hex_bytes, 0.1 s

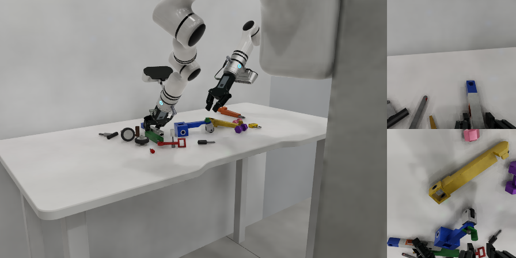R 65 228 1152, -47 75 -47, 70 -1 -71, 25. L -141 303 1160, -37 71 61, 85 -1 53, 32. Camera 318, 0 26 97, 100 0 0

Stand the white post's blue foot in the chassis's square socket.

80080080080080080099380A7FC8018087FC7FAFFF
